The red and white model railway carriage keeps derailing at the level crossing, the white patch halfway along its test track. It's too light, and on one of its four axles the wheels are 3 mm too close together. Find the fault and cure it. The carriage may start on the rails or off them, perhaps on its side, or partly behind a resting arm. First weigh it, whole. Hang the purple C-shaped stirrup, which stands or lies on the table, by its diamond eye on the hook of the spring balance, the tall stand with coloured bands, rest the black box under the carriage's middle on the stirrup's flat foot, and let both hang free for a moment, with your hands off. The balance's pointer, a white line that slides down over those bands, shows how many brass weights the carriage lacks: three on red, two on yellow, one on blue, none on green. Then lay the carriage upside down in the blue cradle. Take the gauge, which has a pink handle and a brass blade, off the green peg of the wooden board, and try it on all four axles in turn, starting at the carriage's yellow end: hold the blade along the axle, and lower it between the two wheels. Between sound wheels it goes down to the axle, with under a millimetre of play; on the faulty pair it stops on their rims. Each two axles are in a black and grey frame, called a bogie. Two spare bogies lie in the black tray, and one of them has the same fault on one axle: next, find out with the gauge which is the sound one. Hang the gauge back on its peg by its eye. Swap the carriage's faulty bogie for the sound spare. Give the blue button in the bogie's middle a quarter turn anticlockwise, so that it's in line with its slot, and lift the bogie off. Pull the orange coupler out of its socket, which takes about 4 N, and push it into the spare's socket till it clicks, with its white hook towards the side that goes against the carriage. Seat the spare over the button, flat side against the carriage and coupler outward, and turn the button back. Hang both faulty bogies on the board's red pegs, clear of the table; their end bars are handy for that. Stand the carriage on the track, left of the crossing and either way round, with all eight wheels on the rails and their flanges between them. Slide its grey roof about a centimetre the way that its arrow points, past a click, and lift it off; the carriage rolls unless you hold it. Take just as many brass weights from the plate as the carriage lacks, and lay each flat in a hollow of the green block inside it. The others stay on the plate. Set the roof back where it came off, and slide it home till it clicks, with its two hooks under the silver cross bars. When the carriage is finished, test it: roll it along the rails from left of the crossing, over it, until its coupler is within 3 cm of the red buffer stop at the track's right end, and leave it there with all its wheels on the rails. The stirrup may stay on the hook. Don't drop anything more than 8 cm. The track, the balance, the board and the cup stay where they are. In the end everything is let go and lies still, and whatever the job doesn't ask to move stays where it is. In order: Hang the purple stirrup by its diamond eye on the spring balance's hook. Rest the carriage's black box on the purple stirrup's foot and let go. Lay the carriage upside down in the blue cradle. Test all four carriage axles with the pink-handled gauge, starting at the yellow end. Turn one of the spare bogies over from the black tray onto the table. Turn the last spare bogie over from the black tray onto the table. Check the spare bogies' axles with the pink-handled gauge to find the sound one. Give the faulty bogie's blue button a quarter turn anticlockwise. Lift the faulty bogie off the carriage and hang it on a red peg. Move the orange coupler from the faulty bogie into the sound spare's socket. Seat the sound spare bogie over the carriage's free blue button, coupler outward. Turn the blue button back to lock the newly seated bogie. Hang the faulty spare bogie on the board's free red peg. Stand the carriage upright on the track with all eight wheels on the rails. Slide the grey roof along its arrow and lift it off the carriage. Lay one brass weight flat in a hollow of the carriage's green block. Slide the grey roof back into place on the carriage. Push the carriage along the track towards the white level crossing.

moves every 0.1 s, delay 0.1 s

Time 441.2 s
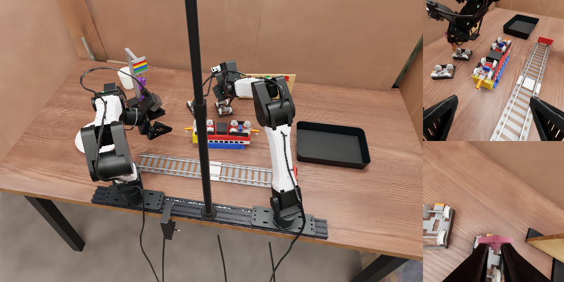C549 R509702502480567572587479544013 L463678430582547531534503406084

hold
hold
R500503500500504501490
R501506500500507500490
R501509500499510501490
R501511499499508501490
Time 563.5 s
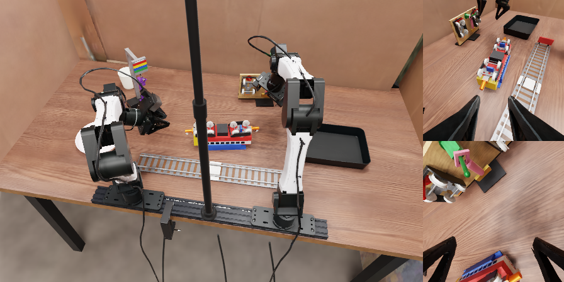C549 R555691477491592538577531444089 L463678430583547532534503406032

R487497493499485495500
R486497494500485495500
R489496497501488496500
R493495497501492498500
R495495498501495499500
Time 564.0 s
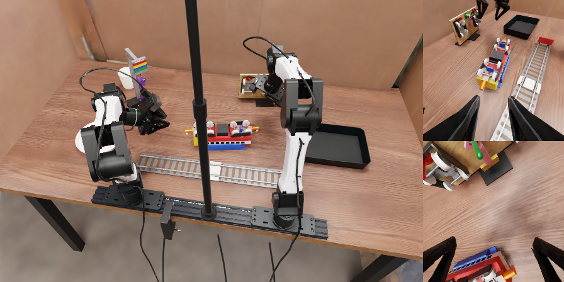C549 R552692476490593536585526454089 L463678430583547532534503406032

R496495498501496499500
R496495498501496499500
R496495498501497499500
R496495498
R497496499
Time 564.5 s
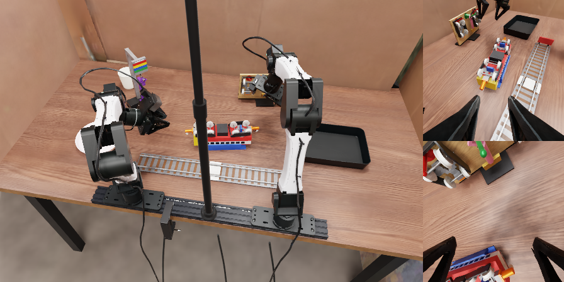C549 R551691475490593536586526457089 L463678430583547532534503406032

R498498499
hold
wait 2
R495499498499492497500
R489497496499485494500
R484496495500479492500
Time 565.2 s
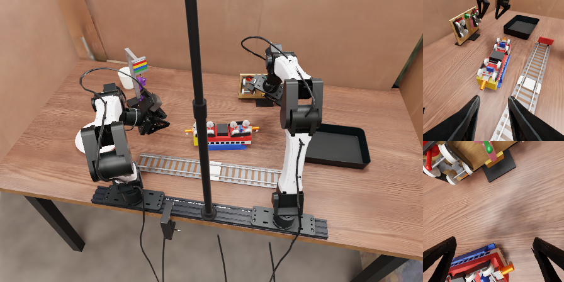C549 R550691473490594533590523462089 L463678430583547532534503406032

R483495496501476492500
R484502496499475492500
R485508495497474491500
R484507496497473492500
R484506496497473492500
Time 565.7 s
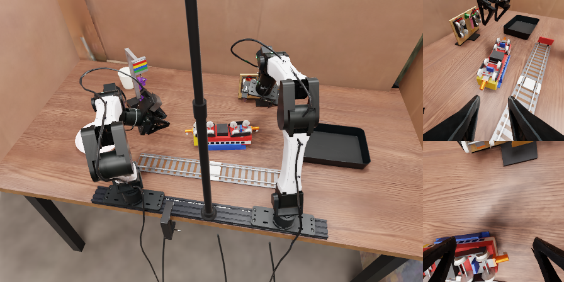C549 R542692468490596526599512492089 L463678430583547532534503406032

R484505498498473492500
R484506498498474493500
R483507498498473493500
R484507498498473493500
R483507498498473493500
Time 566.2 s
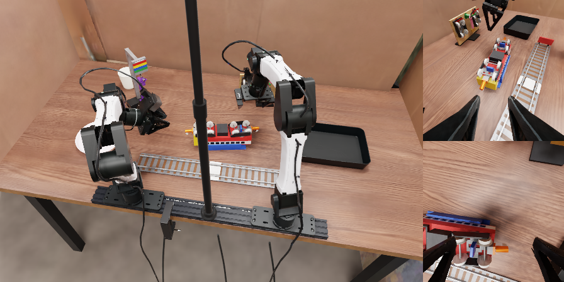C549 R535692463491598520597503525089 L463678430583547532534503406032

R483508498497473494500
R483508498497473494500
R483508498497473494500
R483508497498473494500
R483508497498473495500
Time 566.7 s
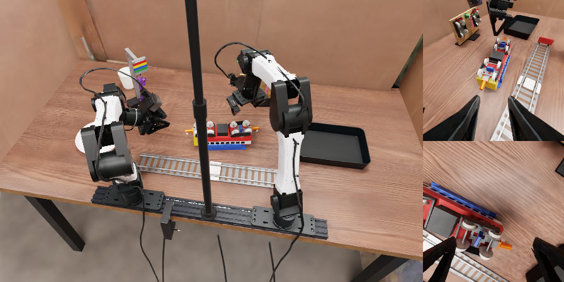C549 R528693458493599514582497557089 L463678430583547532534503406032

R483508497497474495500
R483508497496474495500
R482508498497473495500
R482509497497473496500
R482508496497473496500
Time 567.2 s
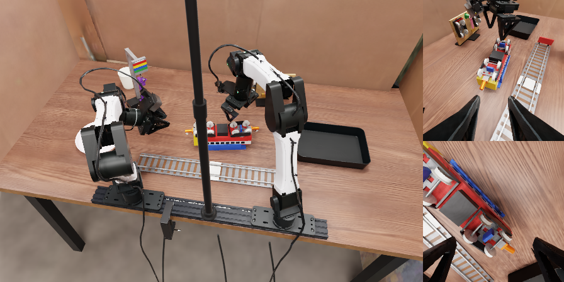C549 R522693453496600509558495581089 L463678430583547532534503406032

R482508496496473496500
R482509497496473496500
R482509497496473497500
R482511497496473497500
R481512496496473497500
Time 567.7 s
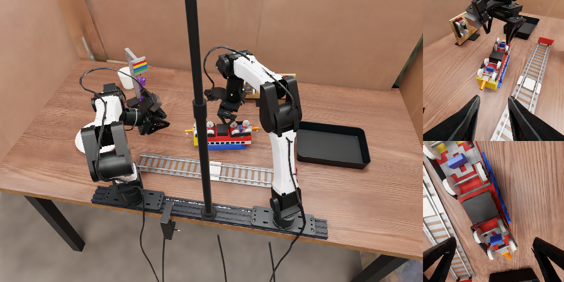C549 R515694449499600504527496596089 L463678430583547532534503406032

R484517496496476497500
R487519497496480498500
R492520497496485498500
R494521496495488498500
R496522496495492498500
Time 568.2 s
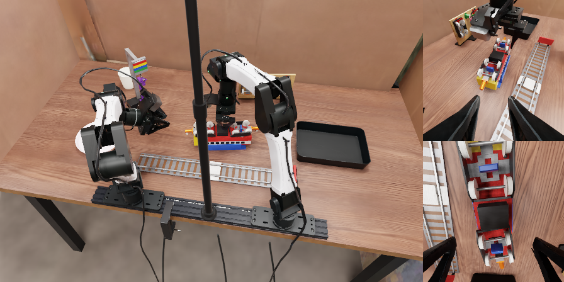C549 R511695446501600503502497600089 L463678430583547532534503406032

R497525498495494499500
R498526499496497499500
R498526499496498499500
R498526498496498499500
R498522498496499499500
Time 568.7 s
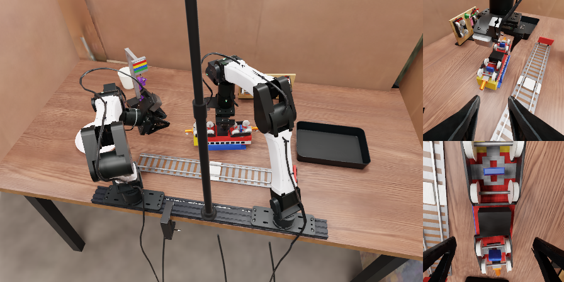C549 R510699446501600504497496600089 L463678430583547532534503406032

R499519498495499499500
R499517498495500499500
R499517499496500499500
R499516499496500499500
R499516499496500499500
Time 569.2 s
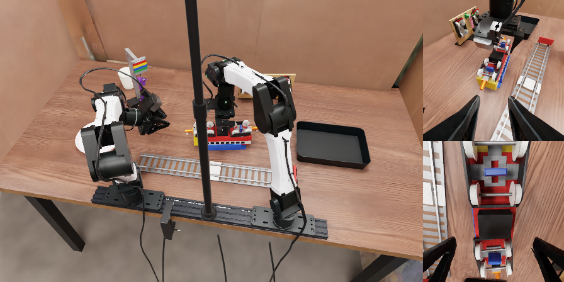C549 R510700446501600503496497600089 L463678430583547532534503406032

R499514498496500499500
R499509499
R499504499
hold
hold
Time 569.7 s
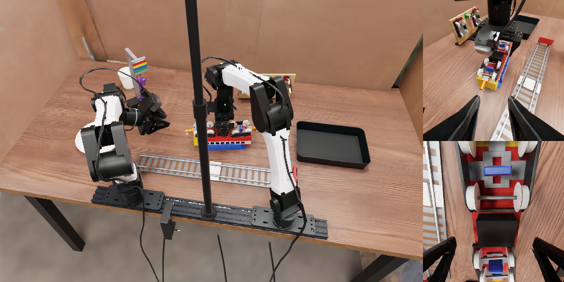C549 R510704445503600500496500600089 L463678430583547532534503406032

hold
R499509500
R499517501
R499523500
R500525499
R501521500499501501500
R502517500
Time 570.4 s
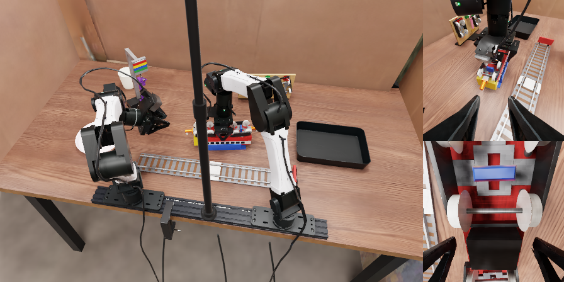C549 R510711446502600500496500600089 L463678430583547532534503406032

R502512500
R502510500
R502506500
R502503500
hold
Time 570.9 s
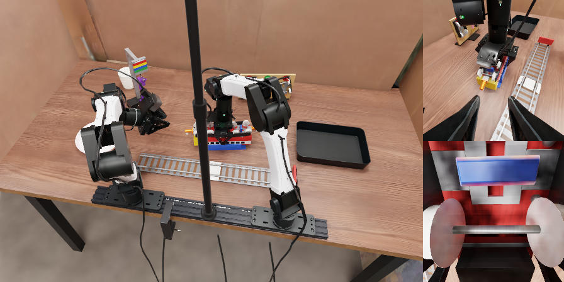C549 R510716446502600500496500600089 L463678430583547532534503406032

R501499501
R501499501499501501460
R500499501499501501460
R500499500499500500460
R499499500499500500460
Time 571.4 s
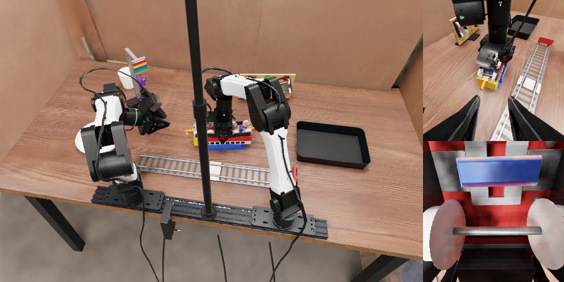C549 R510716446502600500496500600068 L463678430583547532534503406032

R499499502500500501460
R499499502500500501460
R498485506503501502490
R496470510506501504490
R495456514509501505490
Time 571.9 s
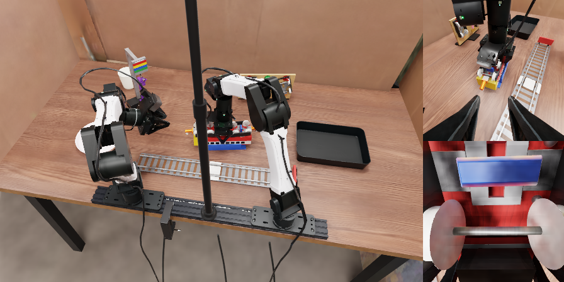C549 R510716446502600499496501600068 L463678430583547532534503406032

R494455516511501505490
R494450515511500505490
R496445510509500504490
R497439508512497506490 L505499500505503499540
R497437509517494510490 L510499500509506497540
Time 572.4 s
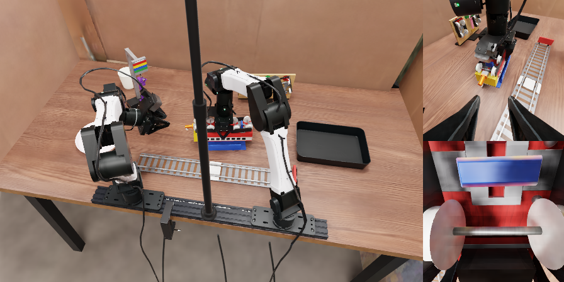C549 R510708446501600498496502600068 L463678431583546532534504406052

R498433511522491513490 L512495502515508497537
R499430511525488514490 L514490503519510497518
R499436509526486514490 L514486505522511497509
R500444506524485514490 L515486505522511497500
R499450505523485513490 L515488505521511497500
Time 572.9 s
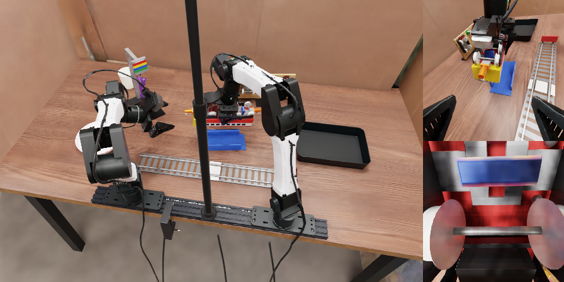C549 R509691452483596521486477596068 L466674435586537535525529408089

R499452505524485513490 L515489504520511497500
R498451504525484514490 L514489504520511497500
R497450502525484514490 L514489504520511497500
R497449502525483514490 L514490504519511497500
R495449501525483514490 L514491504519511497500
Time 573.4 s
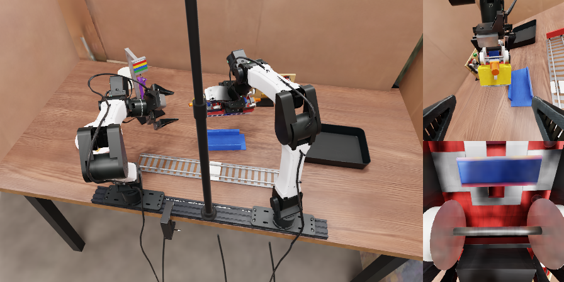C549 R510683456464585539477451584068 L471667440591525534514558420089

R495450500525483514490 L514491504519511497500
R495450499525483515490 L514492504518511498500
R494450498525483515490 L514487505519511498500
R494449497525482515490 L513482507521510499500
R493449495526482515490 L513480508522511499500
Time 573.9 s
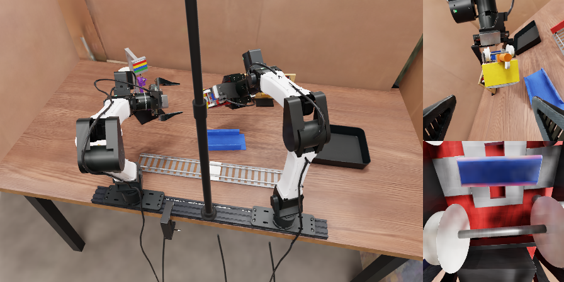C549 R510675461444566549473429565068 L475662444595514528506579439089

R492448494526482515490 L513479510524511499500
R492455494524482515490 L514479510526511498500
R492461495522481515490 L514481509525511498500
R492460493522481515490 L514484508521511499500
R492461493521481515490 L513484509521510499500
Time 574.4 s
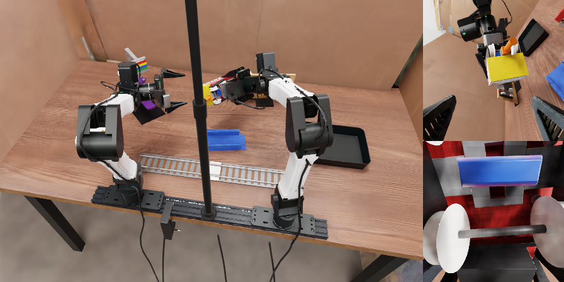C549 R510666465426541553478411539068 L480656448598506518501594466089

R492464492519482515490 L515482509524510499500
R493466492518482515490 L516482509524510499500
R494469491515484513490 L520485508520508499500
R495473489511486511490 L521487508517506499500
R495476488509488509490 L520490507512504499500
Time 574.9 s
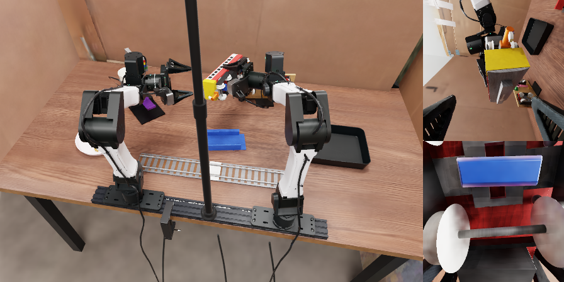C549 R509659467413518546488402515068 L485651451600502508499600492089

R496477489507490508490 L516492508510502499500
R497479490506492506490 L514494507507500499500
R498481491505494505490 L513495506504499500500
R498482492505495505490 L513495506
R498482492505496504490 L512495507
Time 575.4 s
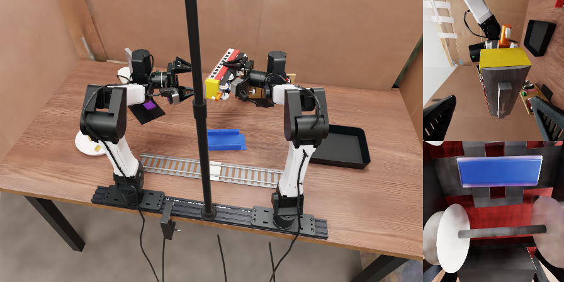C549 R508655467407506537495400504068 L491650451600501502499600502089

R499483493503497504490 L512495507502497500500
R499483494503498504490 L510496507501497500500
R500484494503499503490 L508496508502497500500
R500486494 L505496508502497500500
R500487495 L504496507
